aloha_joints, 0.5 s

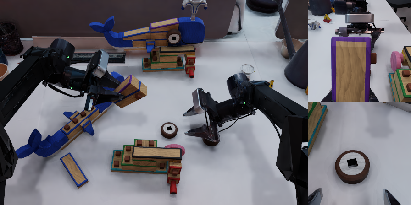R joints 5 141 112 -50 -58 -81, 481 -106 43, -1 86 -52, 100 2 2, 64. L joints -6 138 128 -63 70 76, 490 89 174, -1 -95 -32, -100 2 -4, 31. Camera 6 2 707, 64 0 -77, 1 -100 1
[-0.101, 2.402, 2.239, -1.093, 1.213, 1.327, 0.35, 0.092, 2.461, 1.947, -0.872, -1.014, -1.412, 0.73]

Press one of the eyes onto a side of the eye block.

[-0.102, 2.384, 2.214, -1.074, 1.252, 1.322, 0.21, 0.115, 2.472, 1.933, -0.829, -1.032, -1.380, 0.74]
